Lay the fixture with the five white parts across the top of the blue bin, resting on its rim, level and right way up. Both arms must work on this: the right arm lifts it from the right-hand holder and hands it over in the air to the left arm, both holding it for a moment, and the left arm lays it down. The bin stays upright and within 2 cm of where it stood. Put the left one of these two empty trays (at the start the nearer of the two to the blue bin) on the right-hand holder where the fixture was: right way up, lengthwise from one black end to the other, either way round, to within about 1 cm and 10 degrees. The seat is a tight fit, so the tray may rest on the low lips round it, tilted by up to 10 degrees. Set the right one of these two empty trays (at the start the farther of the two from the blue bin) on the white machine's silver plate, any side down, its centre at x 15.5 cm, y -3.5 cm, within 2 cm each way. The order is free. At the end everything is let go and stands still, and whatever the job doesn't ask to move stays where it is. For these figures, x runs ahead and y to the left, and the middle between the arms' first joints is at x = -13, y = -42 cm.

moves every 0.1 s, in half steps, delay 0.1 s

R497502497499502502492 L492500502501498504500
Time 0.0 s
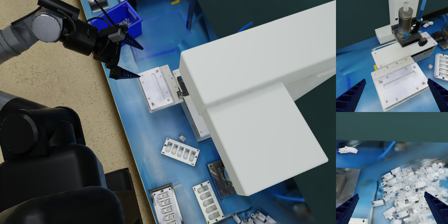C572 R573702210571561536545500411104e477695168 L481668348583556495494500400104e372629311

R496502493497502505492 L485500504502494506500
R490502488496504509495e529490463 L467500507506486513500
R486504479494506514500e539484452 L451498509509482518500
R480506472489508522500 L435496512511476524500
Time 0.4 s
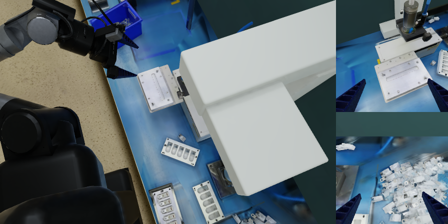C572 R571704207567567532542501409096e482693164 L475668350578562504503503400104e370623306

R474506468490510525500 L424498517512470530500
R465508470491518529500e559474467 L431498515512474528500
R455514473493526533500e588428389 L441496510510480522500
R447514490496528532500 L460498507506486515500
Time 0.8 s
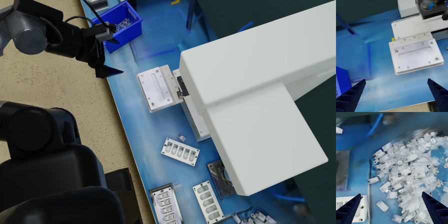C572 R563706202554581521529505404096e494686155 L461667353563574523520513403104e368613296

R438518494498536532500e594382395 L474500503503490512500
R433518506502540531500e580400443 L488500501502496506500
R433516512504542528500e564424476 L496500499
R439512519506540523500
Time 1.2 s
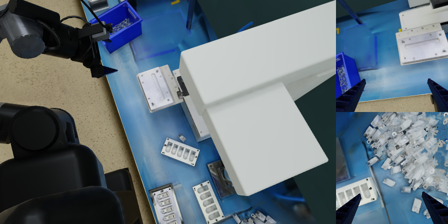C572 R550709203539592510498511401096e509669141 L458667353559577527524515404104e368609292

R442510522508538523500
R440510525510540522500e530472510
R445510526510542520500e524478512
R443510528510540520500
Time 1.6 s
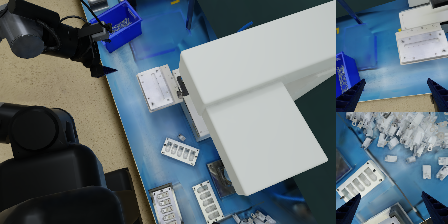C572 R539712207527596507469515406096e515664142 L458667353559577527524515404104e368609292

R441510529510540522500
R441512529510540522500e504506513
R443512528510542520500e501506510
R441510529510542520500
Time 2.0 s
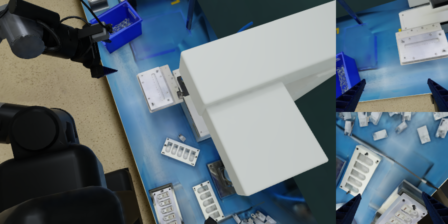C572 R526714213513599508435514425096e516665145 L458667353558577527524515404104e368609292

R438510530512540522500
R440512529512540522500e489512499
R441512529510540520500e494504493
R448510523507532517500
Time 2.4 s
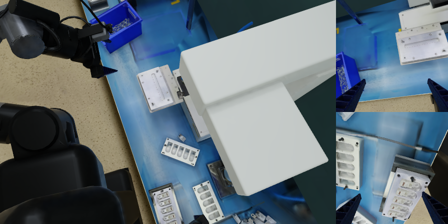C572 R514716219501599513414508450096e514669146 L458667353558577527524515404104e368609292

R450508522508528514500
R462506519508522512500e495498489
R467506515505518511500e506484486
R483504507502512506500
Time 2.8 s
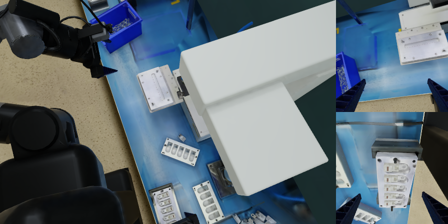C572 R505718223494598519406501467096e512669145 L458667353558577527524515404104e368609292

R487502506503506503500
R495502504e508484492
Re511482495
hold
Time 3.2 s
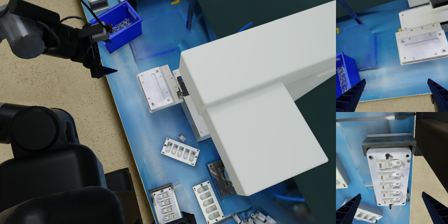C572 R504718224494598520405500469096e513668144 L458667353558577527524515404104e368609292

hold
hold
R500508500
R501518502
R499536504e501496498
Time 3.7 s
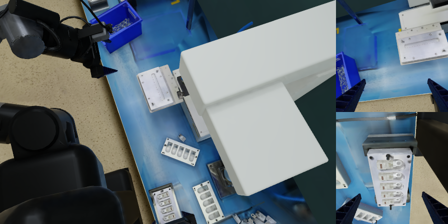C572 R504720224494598520405500469096e513667143 L458667353558577527524515404104e368609292

R500548506498500501500e499500498
R500550500
R498546499
R497536497
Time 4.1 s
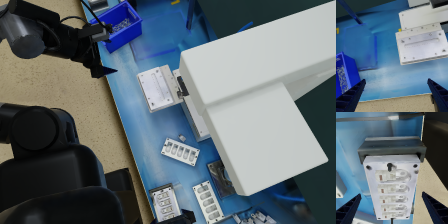C572 R504729225494598520405500469096e512668143 L458667353558577527524515404104e368609292

R498526499
R500514500500500500460
R500506500500500500460
R500502500500500500460
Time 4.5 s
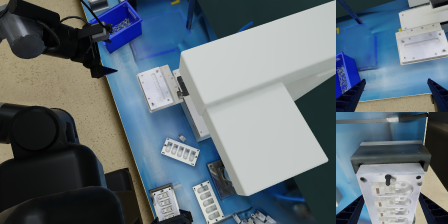C572 R504732225494598519405500469070e510669142 L458667353558577527524515404104e368609292

R500502500500500500460
R500502500500500500460
R500502500500500500460
hold
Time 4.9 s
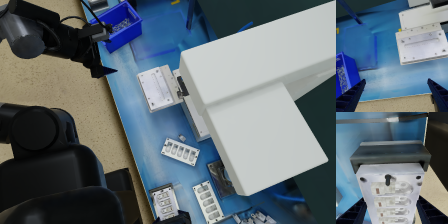C572 R504732225494598520405500469070e511669142 L458667353558577527524515404104e368610293

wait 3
R500492500 L506504492499504498500
R500484500 L512508484497510497500
R500464500 L527520463494522493500
R502448501 L538528450491532490500
R504442530501496498490 L555538427488544487500
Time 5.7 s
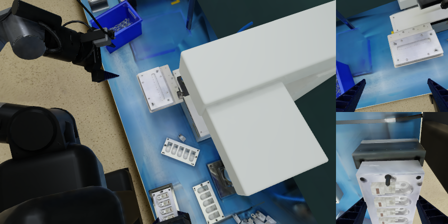C572 R503727224493598518405499469070e514668146 L462671346564575515509512401104e368615296

R505442557501492498490 L563544414485552483500
R505450594504488499490e562482603 L571550404483560482500
R509460614501486498490e563474624 L572554401483564482500
R508468618501486498490 L571554395486564485500
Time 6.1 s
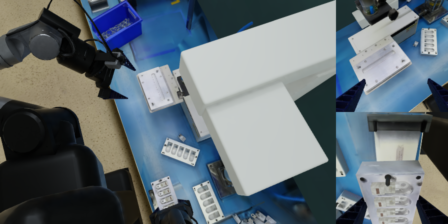C572 R504717241492598518407500462070e522666161 L476681327571567478467504406104e372629309

R505474609501488498490 L570552392486562487500e560592591
R506480588500490500490 L564552385490558494500e574588589
R505484571500492500490e521460569 L563548383495558497500
R505488546500494500490e520458542 L549544383503552503500
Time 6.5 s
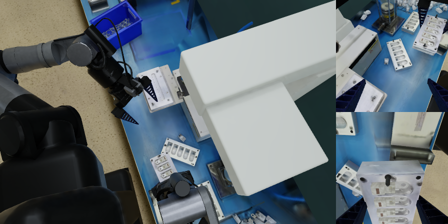C572 R504713259490598518411499455070e527662181 L489692304557562446431500428104e386641327

R504490530 L538542390510546508500e609502586
R502496514 L527532401511538509500e604500569
R500496506 L523522419510530508500
R499496502e510478499 L514514446507520504500
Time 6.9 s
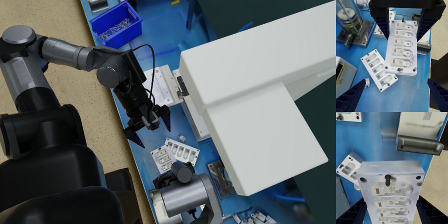C572 R505713263491598518411500454070e529657185 L495700285537569438414500448104e404641342

R499496502e512474499 L509508466504514501500
R502496501 L506504486500506500500
L503500495
R499496502
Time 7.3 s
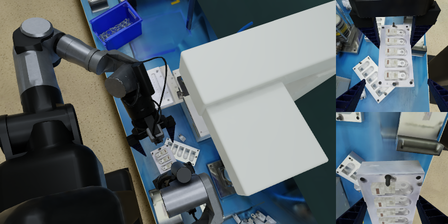C572 R505712263491598518411500454070e530655185 L496701281533570437411500454104e412640346

hold
hold
hold
hold
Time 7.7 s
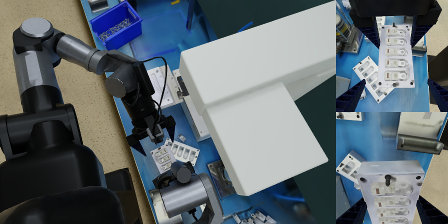C572 R505712263491598518411500454070e530655185 L496701281533570437411500454104e413640346

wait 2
L503506495
L506514490502500501500
L513526480
L516536469503502503500
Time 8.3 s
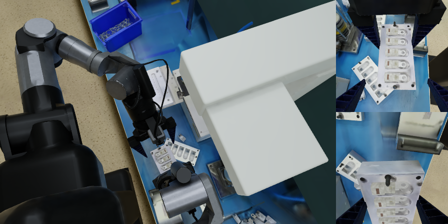C572 R505712263491598518411500454070e530655185 L497704279533571438412500453104e415643346

L516536467
L514532469
L508524477
L506518484
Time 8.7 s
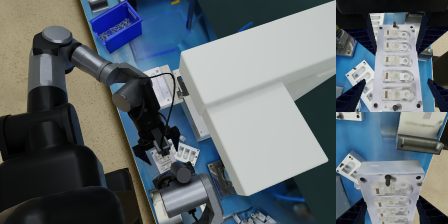C572 R505712263491598518411500454070e530655185 L500710273532572438411499454104e421649346

L504510493502502499460
L501502498500500500460
L501500502500500500460
L500500500500500500460
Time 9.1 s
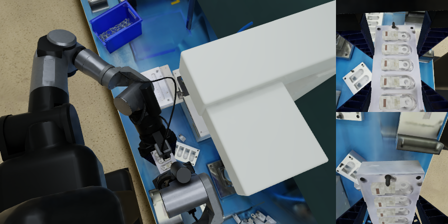C572 R505712263490598518411500454070e530655185 L501712272531572438411499454071e422652345

L500500500500500500460
L500500500500500500460
L500500500500500500460
hold
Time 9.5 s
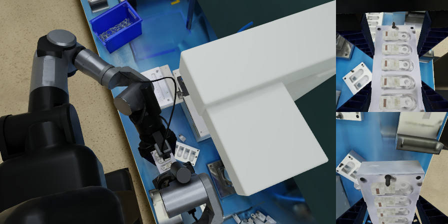C572 R505712263490598518411500454070e530655185 L501712272531572438411499454071e422652345

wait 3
R502500501499500498531
R502500501500500500530
R499502498500500500526
R497502497498500501507
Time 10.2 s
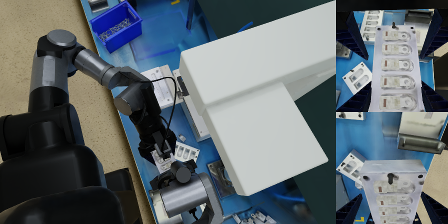C572 R505712263491598518411501454099e530654185 L500712272531572438411499454071e422652345

hold
hold
hold
R504502491 L498494509
R510502483 L497490518
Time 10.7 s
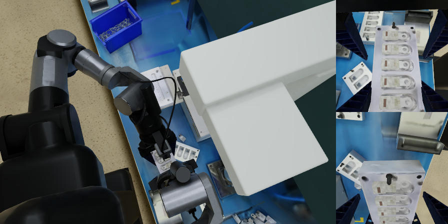C572 R505712263491598518411500454099e531654184 L500712272531572438411499454071e421651345

R519500464 L493480541
R527498449 L487472560
R551510436502502499500 L483464588
R568520429502504499500 L479456603501496498490
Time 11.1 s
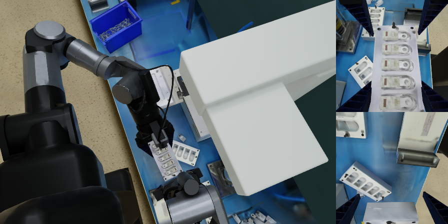C572 R512713253491598518412501453099e531654173 L497705283531571437411499455071e414643345

R586532427501508502500 L475452621502492499490e432486477
R595540432501510502500 L470448624500492500490e436550464
R599544437500512500496 L469452629499480498490
R590540444500510500500 L467456627499470498490
